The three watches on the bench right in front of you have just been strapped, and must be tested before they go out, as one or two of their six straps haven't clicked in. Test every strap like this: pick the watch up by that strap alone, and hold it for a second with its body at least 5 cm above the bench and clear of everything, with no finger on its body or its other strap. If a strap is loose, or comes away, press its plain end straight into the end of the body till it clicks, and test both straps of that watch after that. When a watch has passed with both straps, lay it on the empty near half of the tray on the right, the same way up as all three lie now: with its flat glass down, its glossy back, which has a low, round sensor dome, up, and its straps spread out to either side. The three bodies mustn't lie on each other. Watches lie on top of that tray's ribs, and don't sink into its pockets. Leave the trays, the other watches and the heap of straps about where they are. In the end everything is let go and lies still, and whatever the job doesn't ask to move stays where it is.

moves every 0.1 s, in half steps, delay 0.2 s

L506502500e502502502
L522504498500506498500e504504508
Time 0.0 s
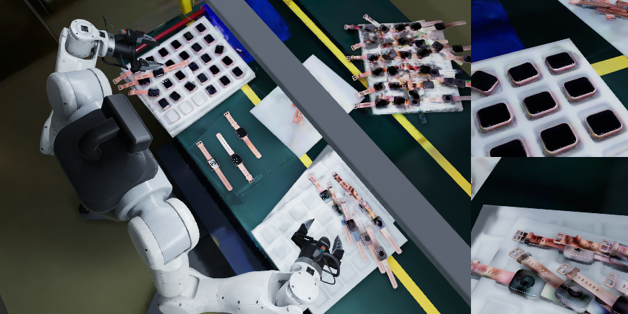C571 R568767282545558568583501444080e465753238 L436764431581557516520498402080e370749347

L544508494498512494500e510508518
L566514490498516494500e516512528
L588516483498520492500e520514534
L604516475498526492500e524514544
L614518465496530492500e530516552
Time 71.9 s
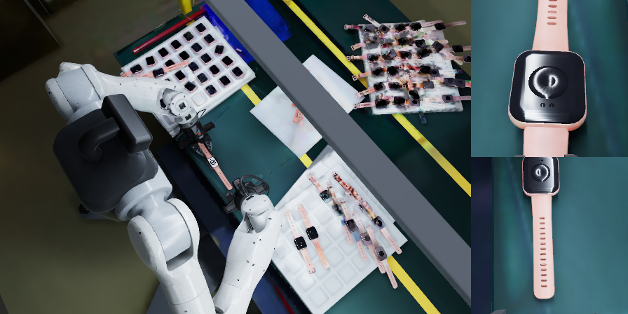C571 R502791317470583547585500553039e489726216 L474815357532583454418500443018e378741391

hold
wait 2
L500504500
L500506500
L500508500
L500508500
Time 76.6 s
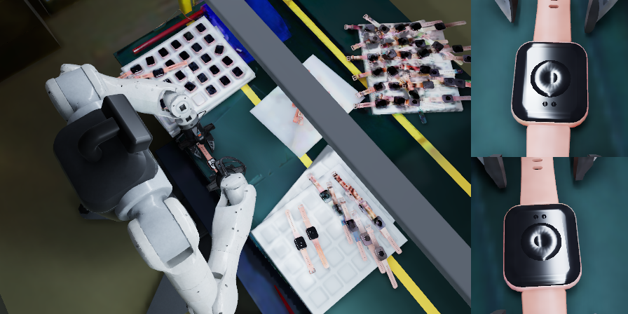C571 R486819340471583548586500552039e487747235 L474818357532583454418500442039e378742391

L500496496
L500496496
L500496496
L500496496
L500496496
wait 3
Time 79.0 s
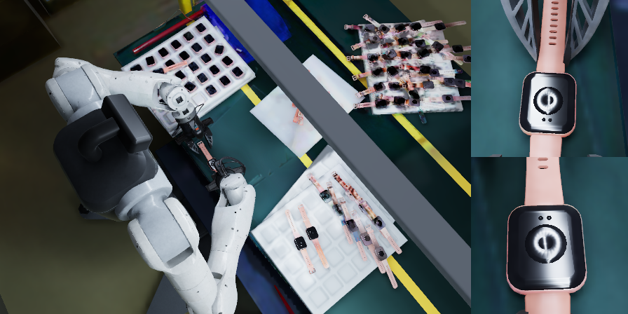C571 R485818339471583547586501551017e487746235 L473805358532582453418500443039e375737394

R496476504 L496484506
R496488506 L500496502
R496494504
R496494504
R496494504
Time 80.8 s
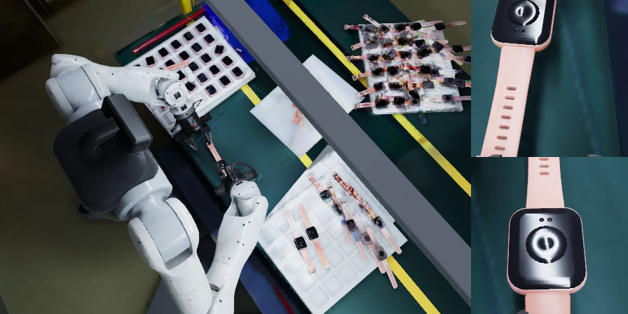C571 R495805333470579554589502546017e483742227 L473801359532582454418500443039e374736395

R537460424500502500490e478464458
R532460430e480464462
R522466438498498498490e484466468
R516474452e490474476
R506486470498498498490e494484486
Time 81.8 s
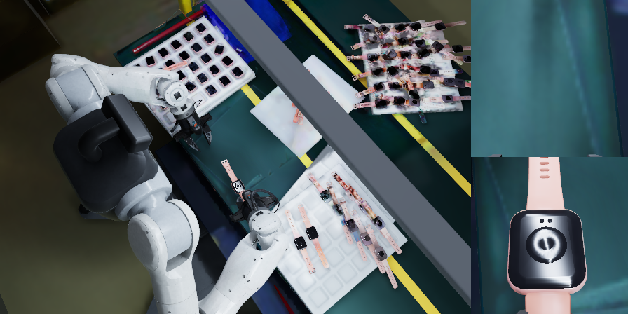C571 R508789311472578556589500545017e476731215 L473801359532582454418500443039e374736395

hold
hold
hold
hold
hold
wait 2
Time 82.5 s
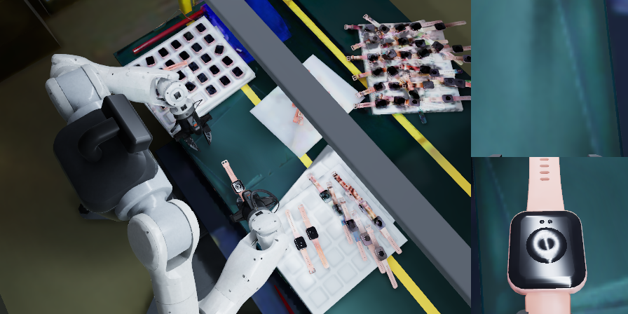C571 R508790311472578556589500545017e476731215 L473801359532582454418500443039e374736395

hold
hold
hold
hold
hold
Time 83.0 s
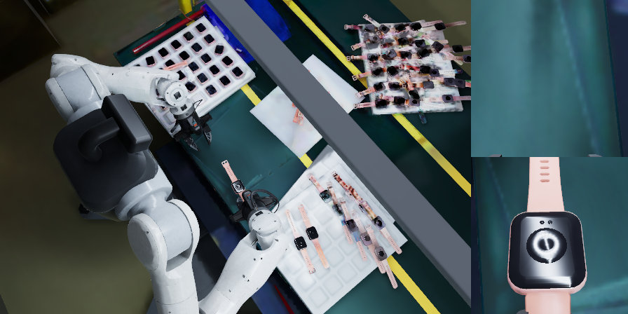C571 R508790311472578556589500545017e477731214 L473801359532582454418500443039e374736395

hold
R504504496e504500500
R516514484498500502490e508496498
R530528466498500504490e516492498
R546538448498500506490e522488496
R562542432496502506490e526484496
R575542417496504504490e530482496
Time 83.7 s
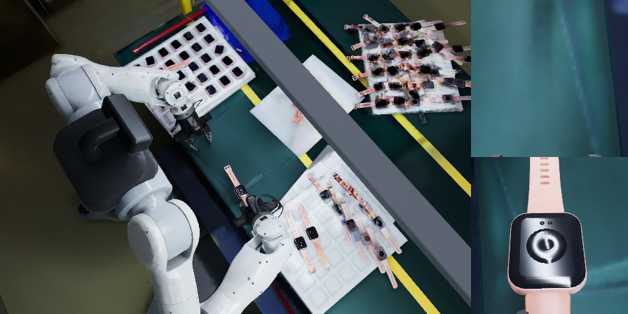C571 R511794306469577555589502546017e478729214 L473801359532582454418500443039e374736395

R583538407498506504490e532478496
R587532397498508502490e534476496
R591522393498510498490e532474496
R589510393500512496490e532474496
R583502397500512494490e530474498
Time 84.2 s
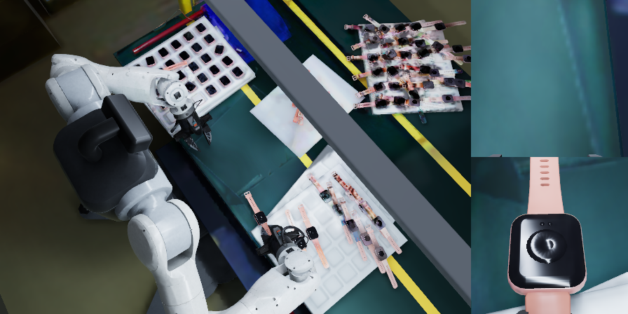C571 R529803284468577556590506543017e485725213 L473801359532582454418500443039e374736395

R575496403500510492490e526476498
R565490418500508492490e522480500
R550490438500508494490e516486500
R532490464500506496490e510492500
R516494486e504496500
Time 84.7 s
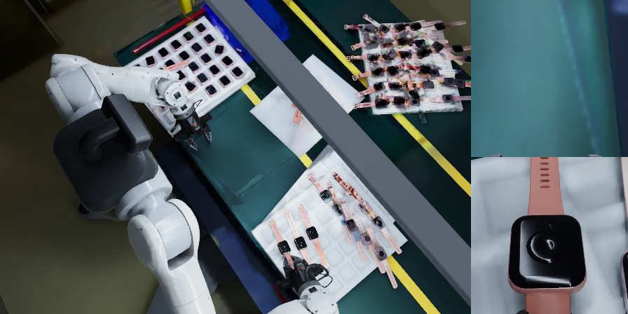C571 R547804260476578558593502536017e491719212 L473801359532582454418500443039e374736395

R508496498
R504498502
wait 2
R502506500
R502514500498500498490
R500516500
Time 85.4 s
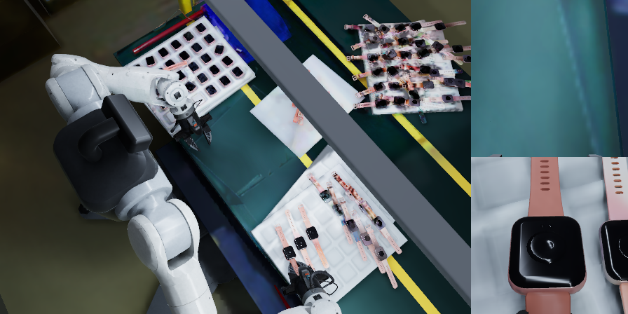C571 R549803257478578559594501534017e493718212 L473801359532582454418500443039e374736395

R500514502498500498490e510484498
R500514502e512480496
R500510494494498500490
R502508498
R504506500498500498490
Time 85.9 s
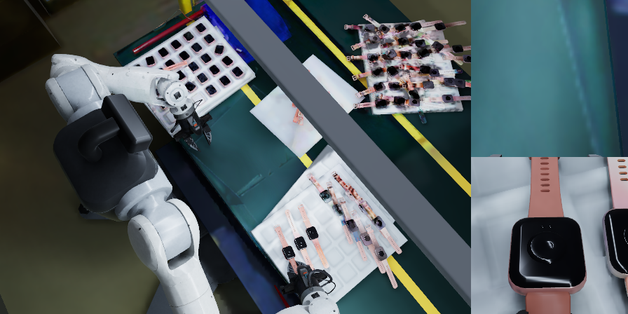C571 R549807257479579557594500534017e494717213 L473801359532582454418500443039e374736395

R502508500
R498510500498502498490
R498512502
R498512502498500500490
R498512500496500500490e506496502
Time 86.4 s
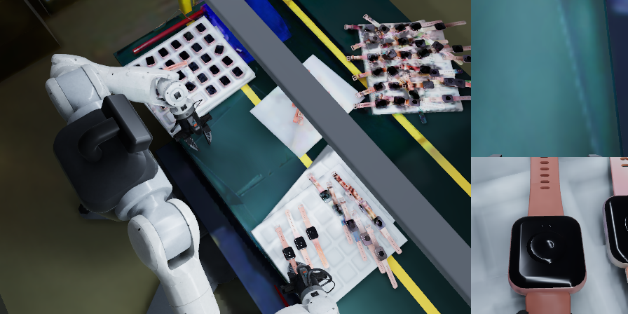C571 R550809257480581555594500534017e495717213 L473801359532582454418500443039e374736395

R502510502e506496500
R500508500
R502508500498500498490
R502508500
R498504502
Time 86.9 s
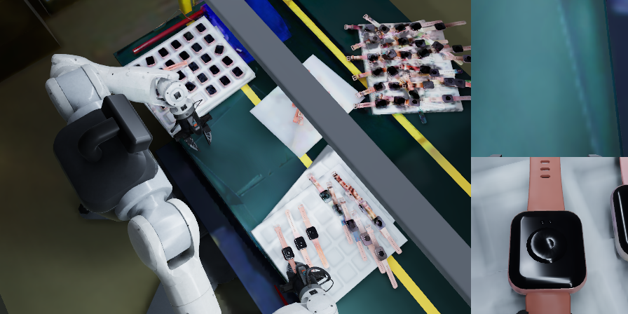C571 R550811257480582554594500534017e495717213 L473801359532583454418500443039e374736395

hold
hold
hold
R500502500500500500523
R500502500500500500523
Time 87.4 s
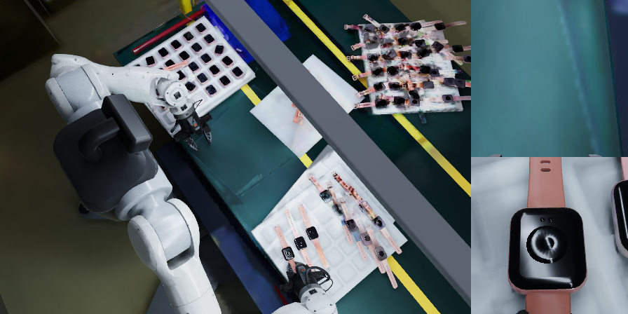C571 R550812257481583553594500534017e495717213 L473801359532583454418500443039e374736395

R500500500500500500518
hold
hold
hold
hold
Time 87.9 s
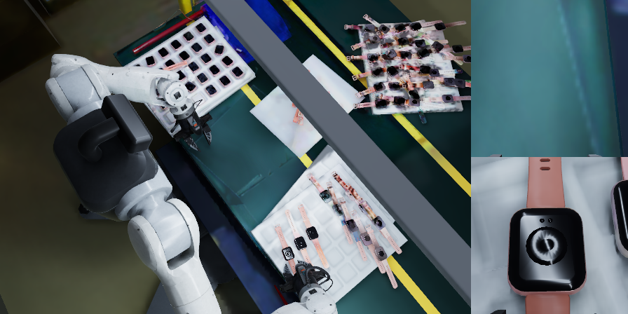C571 R550812257481582553594500534039e495717213 L473801359532583454418500443039e374736395

R500488500
R500476500
R500470498
R498472496
R496484496
R498484494
R500476494
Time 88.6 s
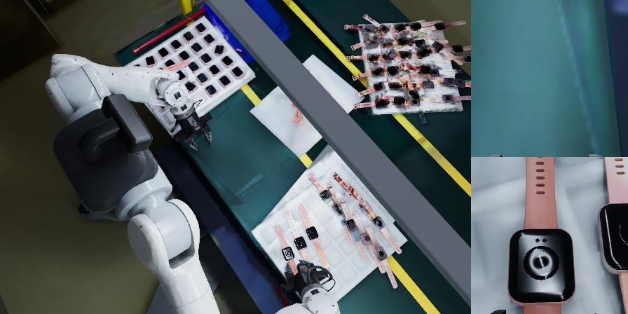C571 R550806257481582554594499534039e495712211 L473801359532583454418500443039e374736395

R502472492
R498474490
R498474490
R498478492
R496490496
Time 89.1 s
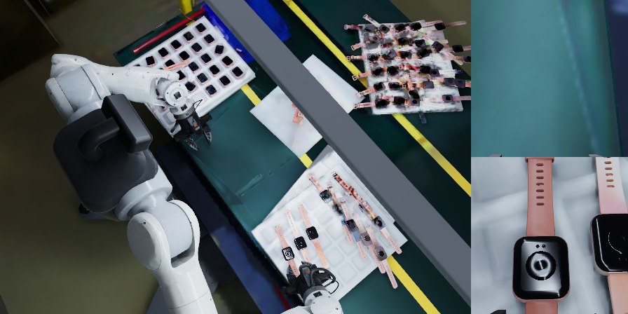C571 R551799256481582553594499534039e494709209 L473801359532583454418500443039e374736395

R496498498
hold
hold
hold
hold
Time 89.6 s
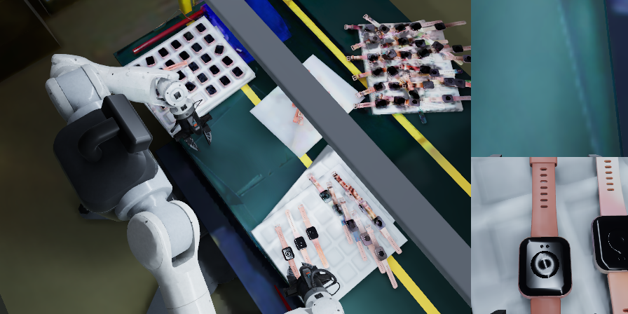C571 R551798255481583553594500534039e493708209 L473801359532583454418500443039e374736395

hold
hold
hold
hold
hold
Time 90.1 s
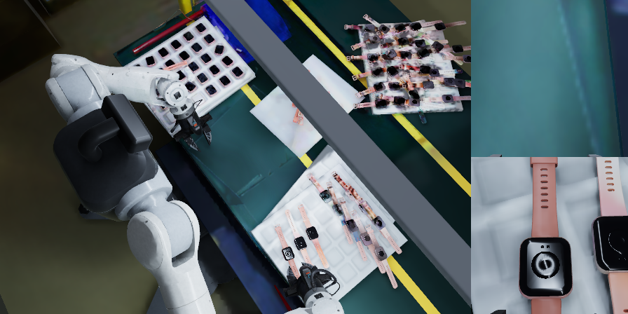C571 R550797255481583553594500534039e493708209 L473801359532583454418500443039e374736395

hold
hold
hold
hold
hold
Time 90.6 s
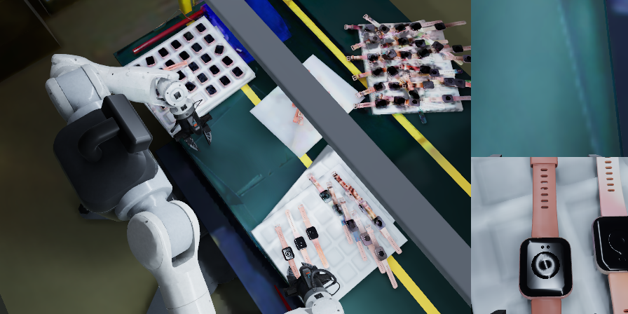C571 R550797255481583553594500534039e493708209 L473801359532583454418500443039e374736395

done
